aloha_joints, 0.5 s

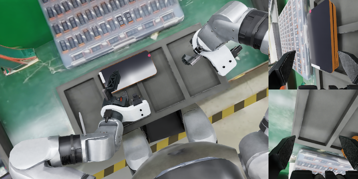R joints -118 -55 128 3 -38 -52 15, 257 -155 95, 1 0 -100, -40 92 0, 82. L joints -78 66 -100 -58 -48 63 43, 235 73 95, 70 -35 -63, -66 4 -75, 81. Camera 174 20 741, 6 4 -100, -32 -95 -6
[-1.353, 1.159, -1.738, -1.021, -0.845, 1.098, 0.744, 0.99, -2.066, -0.965, 2.237, 0.045, -0.671, -0.905, 0.266, 0.99]

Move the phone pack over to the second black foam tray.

[-1.300, 1.194, -2.081, -1.008, -0.475, 0.945, 0.947, 1.00, -2.066, -0.965, 2.237, 0.045, -0.670, -0.905, 0.266, 1.00]
